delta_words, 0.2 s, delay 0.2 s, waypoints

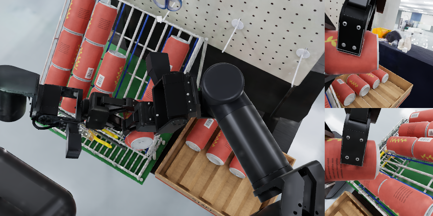R -53 793 294, -37 93 3, 92 37 13, 64. L -65 806 334, 94 34 -2, -33 91 -24, 64. Camera 1111, 0 91 41, 100 0 0

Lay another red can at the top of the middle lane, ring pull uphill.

R up 1 tipaway 0 open 14 L tipaway 0 close 41
